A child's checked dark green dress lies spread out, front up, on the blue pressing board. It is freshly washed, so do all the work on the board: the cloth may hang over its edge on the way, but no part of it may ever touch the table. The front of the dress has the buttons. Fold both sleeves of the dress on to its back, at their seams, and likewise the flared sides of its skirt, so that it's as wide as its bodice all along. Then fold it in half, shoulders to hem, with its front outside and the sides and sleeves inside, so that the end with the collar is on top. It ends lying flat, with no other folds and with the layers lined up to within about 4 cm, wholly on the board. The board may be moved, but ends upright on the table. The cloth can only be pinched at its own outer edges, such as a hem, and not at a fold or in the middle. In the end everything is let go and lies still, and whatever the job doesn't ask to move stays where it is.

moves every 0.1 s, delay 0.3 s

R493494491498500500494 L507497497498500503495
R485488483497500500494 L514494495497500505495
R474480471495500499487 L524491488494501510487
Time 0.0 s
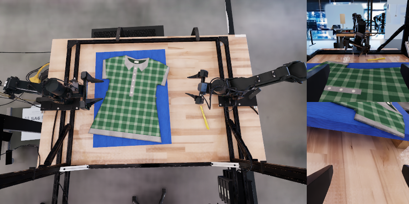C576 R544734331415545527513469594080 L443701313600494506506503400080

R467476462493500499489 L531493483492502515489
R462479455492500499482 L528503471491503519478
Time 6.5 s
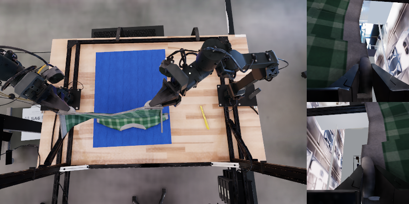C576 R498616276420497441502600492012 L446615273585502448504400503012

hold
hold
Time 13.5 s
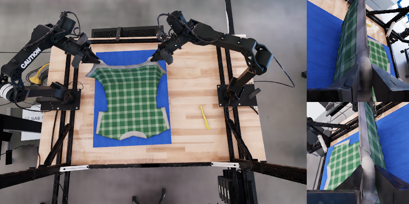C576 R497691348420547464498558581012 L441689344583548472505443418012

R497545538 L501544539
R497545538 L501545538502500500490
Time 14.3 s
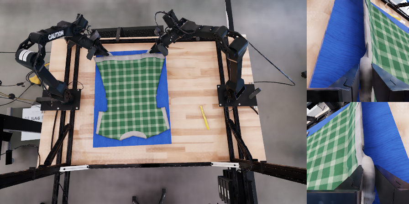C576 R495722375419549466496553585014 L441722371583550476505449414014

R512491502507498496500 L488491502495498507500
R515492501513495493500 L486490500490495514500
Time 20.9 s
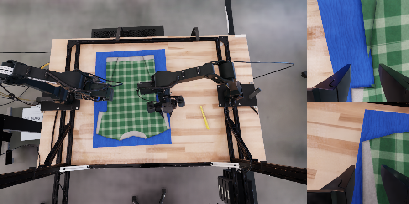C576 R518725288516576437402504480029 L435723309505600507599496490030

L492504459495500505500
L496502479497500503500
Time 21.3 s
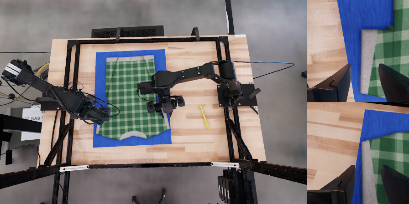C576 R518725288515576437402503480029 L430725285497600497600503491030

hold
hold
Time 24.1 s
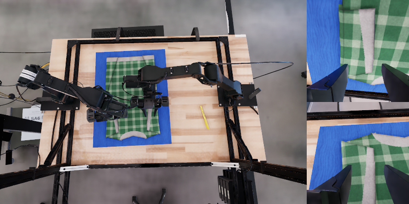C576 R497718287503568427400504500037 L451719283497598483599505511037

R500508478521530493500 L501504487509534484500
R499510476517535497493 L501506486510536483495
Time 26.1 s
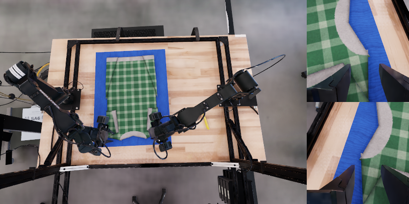C576 R496726264440578480469501595029 L450726259563577492481505402031

R501510500 L500510500
R501518501500499500500 L502519500
R502522502 L501521499
R501518501 L501518499
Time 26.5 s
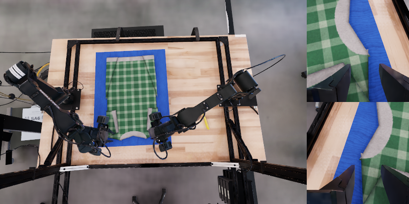C576 R496726264440578480469501595029 L450727259563577492481505402031

R500510500500499500470 L501510500501501500469
R500504500500500500470 L500503500501501500469
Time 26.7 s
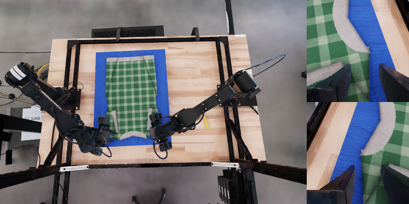C576 R497730264441578479469501595029 L450731259563577492482504402031

R500500501500500500483 L499501501500500501481
R501499500500500500488 L500500500500500500488
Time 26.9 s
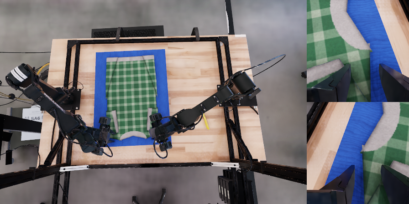C576 R497734264441578479468502595023 L450734259564577491482504402025

R500500501500500500488 L500500500500500500489
R500501501500500500488 L500501500500500500489
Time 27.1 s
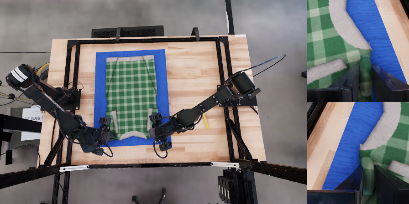C576 R497734264441578479468501595012 L450734259563577491480505402012

hold
hold
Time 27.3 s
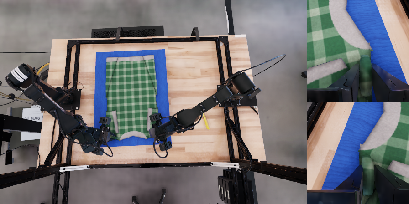C576 R497734264441578479468501595012 L450734259563577491481505402012

hold
hold
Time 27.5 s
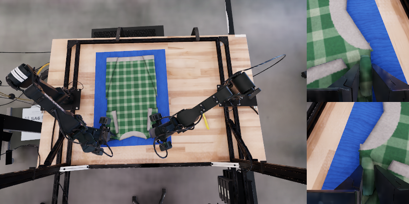C576 R497734264441578479468501595012 L450734259563577491481505402012

hold
hold
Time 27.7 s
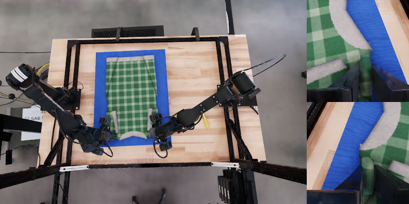C576 R497734264441578479468501595012 L450734259563577491481505402012

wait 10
R500485504499502506490 L499485505499498494490
R500470509497504512490 L499470509499496488490
R499455524495509515490 L498455523497492485490
R500447536494512514490 L498446536495488485490
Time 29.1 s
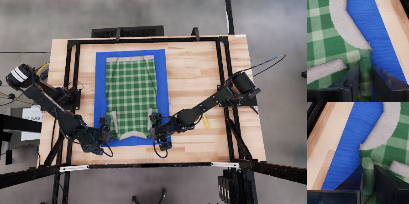C576 R497733264440577479468501595012 L450734259564576491481505402012

R498446548493512509490 L498446547493488490490
R498450551493509505490 L497449551493491494490
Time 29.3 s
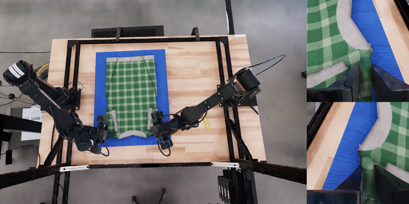C576 R497726267432571479471501596012 L450727262571570493485506401012

R498454555493506502490 L496453554493494497490
R498456556493504501490 L497455557493496498490
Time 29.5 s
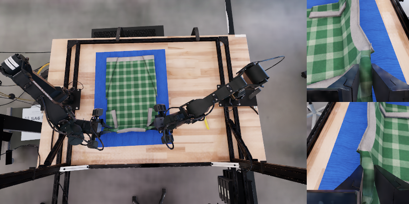C576 R496715275425563483480503598012 L450716270578562497494503400012

R498462560493502500490 L497461559493498499490
R498465562494502500490 L496464561493500499490
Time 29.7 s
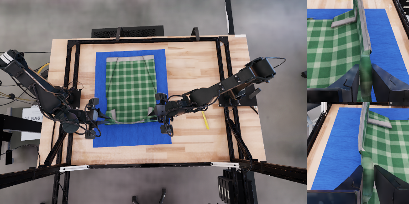C576 R495705285422560484486507599012 L450706280580560499500498400012

R498474565493501500490 L496473564493500499490
R497481567492500500490 L495481566493501499490
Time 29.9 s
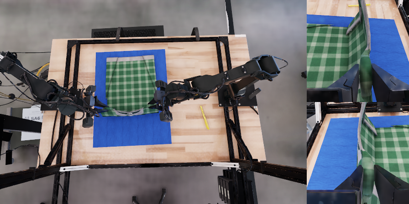C576 R495697297421559483488512599012 L450697292581559499503493400012

R497500567490500500490 L496498566491500499490
R497514567489501500490 L496512567489499498490
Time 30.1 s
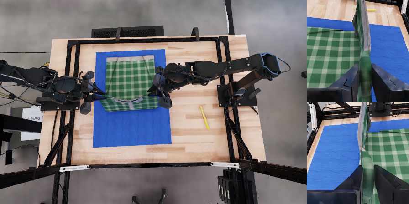C576 R494690310421559482490517598012 L449691305580559496504487401012

R497530563488502499490 L497528562488499499490
R498537559488502499490 L497537559488499499490
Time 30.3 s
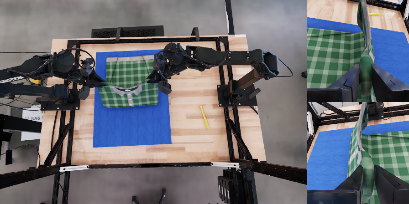C576 R493687323421557478490523597012 L448688319581558492504481402012

R498542553488502498490 L497541552487499500490
R498544550487502498490 L497542551487498500490
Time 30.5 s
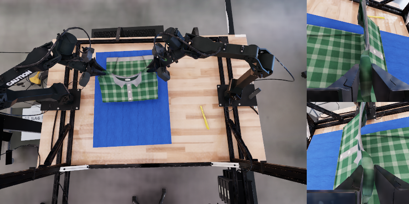C576 R493691337421555475492531595012 L447691332582556488506472404012

R498542546488504497490 L498542545488497501490
R498540542488505497490 L499539542488495502490
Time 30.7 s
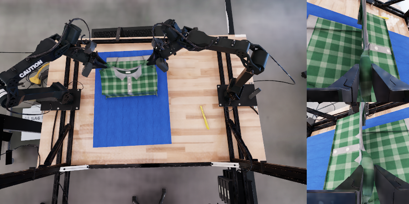C576 R492699348421554471493539592012 L446699343582555484506463407012

R498534534490505495490 L499533533490495503490
R498530526491505495490 L499528527492495504490
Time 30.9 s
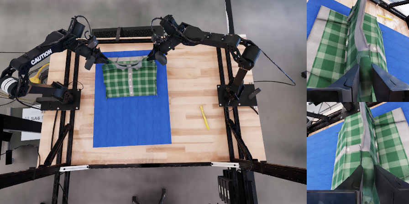C576 R492708358421553468496548588012 L445707353582553480508454411012

R499516514496503497490 L500515514496497503490
R500506504 L500504504
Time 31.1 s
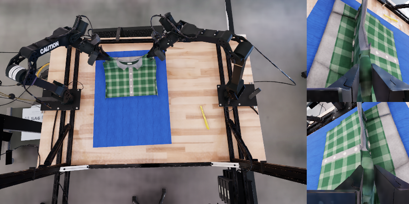C576 R492716366421552467501554584012 L445715361582553479512447416012

hold
hold
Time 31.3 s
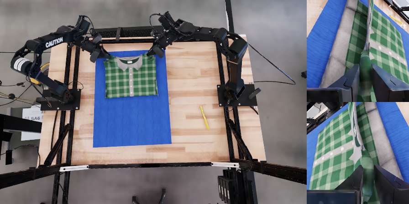C576 R491721371422553467505558581012 L445720365581554478516444419012

hold
hold
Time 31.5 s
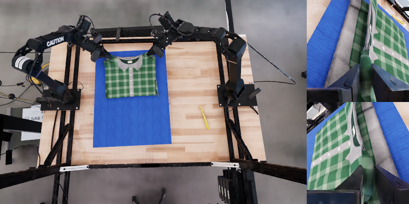C576 R491721371422553467506559581012 L445720366581555478517443420012

R501498501500500500526 L499499501500500499527
R502498501500500500526 L498498501500500499526
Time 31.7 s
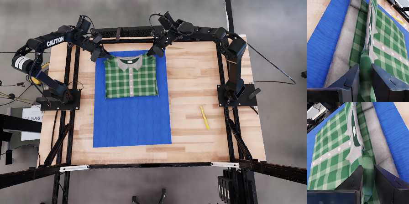C576 R491721371422553467506559581012 L445720366581555478517443420012

R505495502500500500521 L495494502501500500522
R508492503500500500505 L492492502500500500505
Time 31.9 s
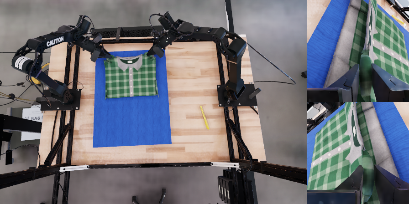C576 R491721371422553467506559581014 L445720366581555479517443420014

R518484505500500500506 L485484503500501500506
R527476506500500500506 L479478503500500500505
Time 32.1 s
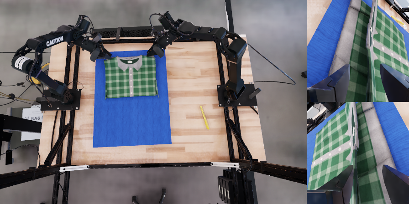C576 R492720371422553467506559581034 L444720366581554479517443419035

R537469504500500500515 L474470501500500500515
R542467503500500500512 L471466499499500500513
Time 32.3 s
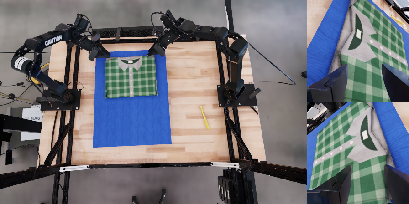C576 R494718372422553467506559581038 L442717367581554479517444419038

R536473502499500500513 L477471499500500500514
R527479501499500500507 L483478498500500500507
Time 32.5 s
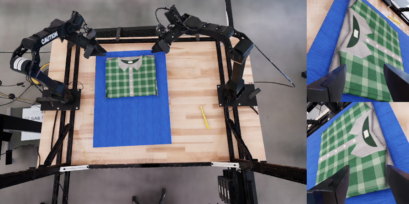C576 R500713373422553467505559581044 L438712367581554479516444419043

R513489500 L492489500
R504496500 L497496500
